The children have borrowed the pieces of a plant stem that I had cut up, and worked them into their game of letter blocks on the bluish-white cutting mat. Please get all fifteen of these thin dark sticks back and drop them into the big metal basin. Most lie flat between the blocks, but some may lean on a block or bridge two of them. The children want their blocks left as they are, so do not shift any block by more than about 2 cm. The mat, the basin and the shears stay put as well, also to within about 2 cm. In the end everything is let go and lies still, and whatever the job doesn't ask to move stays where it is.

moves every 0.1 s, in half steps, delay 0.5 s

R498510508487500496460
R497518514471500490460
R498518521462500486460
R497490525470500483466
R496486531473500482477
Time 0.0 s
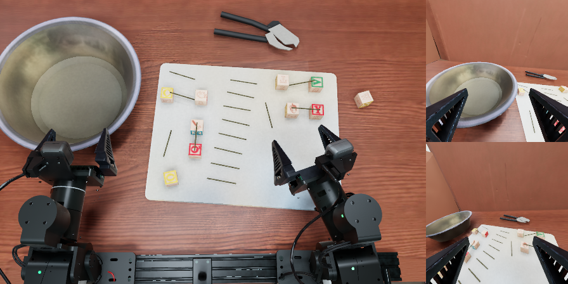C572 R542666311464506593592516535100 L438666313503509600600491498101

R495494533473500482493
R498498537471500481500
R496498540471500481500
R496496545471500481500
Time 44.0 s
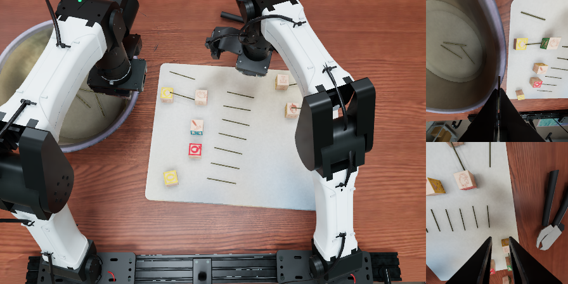C572 R524690360497600508525493597026 L457678337499600496599500490004

R491554473488502497500 L456564503493512505500
R492558476488502497500 L462556499493510505500
R491558482490502497500 L467550499494508504500
R492562480490500497500 L465552498494506504500
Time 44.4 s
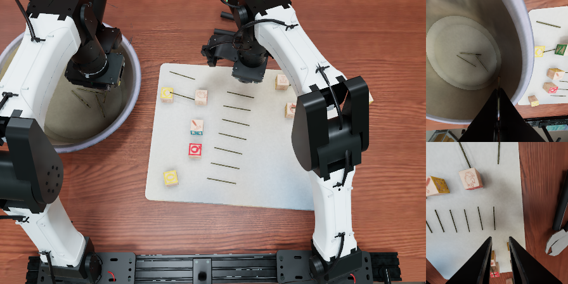C572 R522694357499600503524497597026 L444682344500600501599501485004

R493560479490500497500 L466550497492506503500
R494552477490500497500 L473544496492506503500
R493544479490500497500 L478540496494506504500
R493542479490500497500 L480538495494504504500
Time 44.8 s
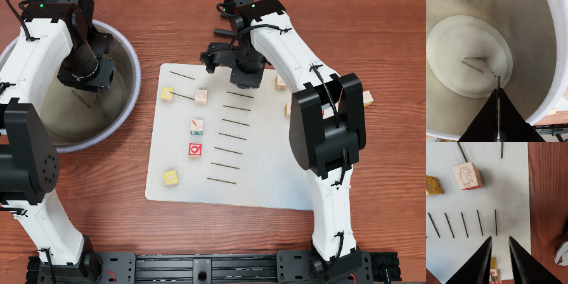C572 R521700356499600502524498597026 L437689346498600501598502481004

R493540479492500498500 L481536493494504504500
R492540480493500496500 L479536492494502504500
R492540480490500497500 L479536492494502504500
R492536480490500497500 L482534491492502503500
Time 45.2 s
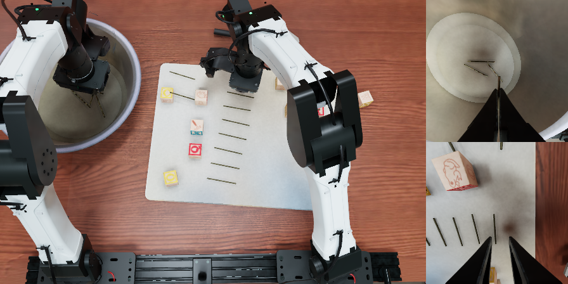C572 R521705356499600501524499597026 L433693347498600500598502479004

R492530480493500496500 L486530488492502503500
R490520484495500497500 L489526490495502502500
R493518483495500497500 L491522491
R494518481493500496500 L491522491
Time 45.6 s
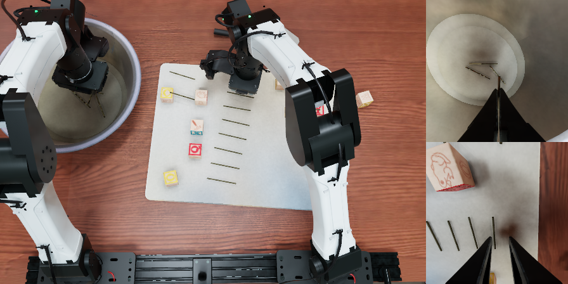C572 R521708357499600501524499597026 L432695348498600501598502478004

R494518481493502496500 L489520490
R495518482495502497500 L491518491
R497514487 L494514495
R502508492 L499508497
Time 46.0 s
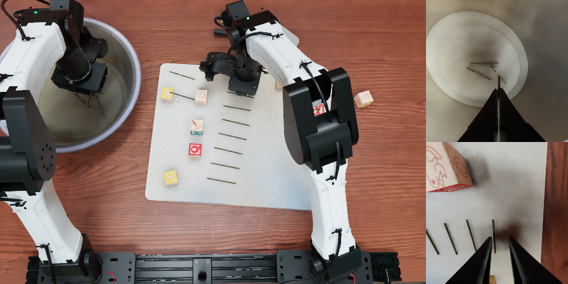C572 R521710356500600501524500597026 L431696348498600500597502478004

hold
hold
hold
hold
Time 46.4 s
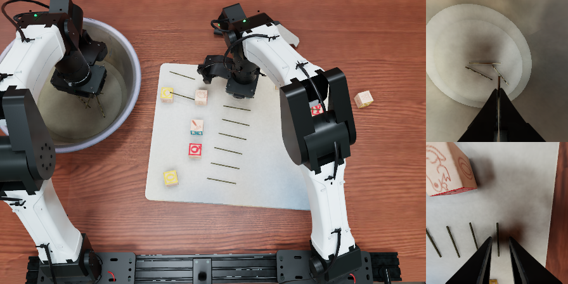C572 R520711355500600499524501597026 L430698347497600499597503477004

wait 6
R500502500500500500473 L494488513504502500524
R500500500500500500473 L486478524509504500524
R500500496497500501492 L478464523509506500512
R500500496 L472450522507508499500
R495480506503500504500 L471442513503508499500
